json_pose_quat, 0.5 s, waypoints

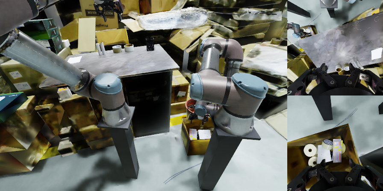R 352 -241 269, 0 0 -100, 11 99 0, 87. L 370 341 1080, 46 0 -89, 2 100 0, 88. Camera -475 19 1159, 79 17 -58, 16 -98 -8
{"right": {"position": [0.352, -0.241, 0.269], "rotation": [0.000, 0.055, 0.998, -0.002], "gripper": 0.087}, "left": {"position": [0.370, 0.341, 1.080], "rotation": [0.238, 0.008, 0.971, -0.001], "gripper": 0.088}}

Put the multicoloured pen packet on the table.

{"right": {"position": [0.349, -0.241, 0.196], "rotation": [0.001, 0.055, 0.998, -0.003]}}
